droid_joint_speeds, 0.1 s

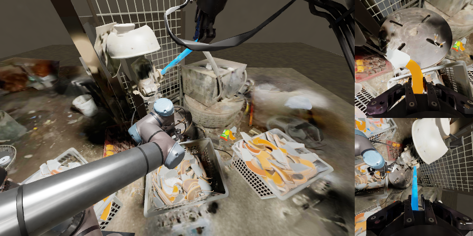R joints 102 -85 49 -92 -89 -270, 558 -43 932, 58 14 -80, 78 18 60, 31. L joints 47 -88 114 -126 -79 137, 498 89 449, 25 2 -97, 2 -100 -2, 35. Camera 76 5 1016, 72 5 -69, 5 -100 -3

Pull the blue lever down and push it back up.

[0.03, 0.16, -0.32, 0.24, -0.05, 0.00, 0.64, 0.00, 0.00, 0.00, 0.00, 0.00, 0.00, 1.00]
